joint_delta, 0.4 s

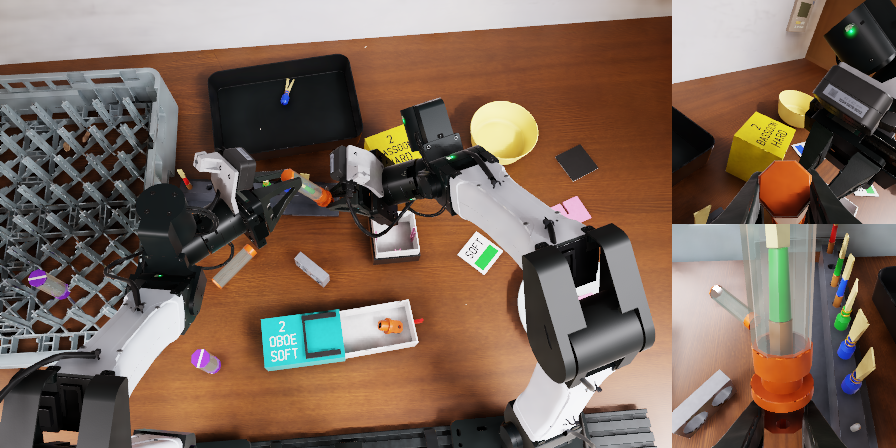R joints 16 107 69 -22 -52 -54, 363 -6 131, 7 85 -53, 100 -7 2, 19. L joints -9 86 35 40 46 -10, 362 59 211, 54 -83 -13, -77 -55 33, 21. Camera 21 11 915, 36 -2 -93, -8 -100 -1

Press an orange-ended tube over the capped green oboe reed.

R500499499502500501496 L492516492528495495479
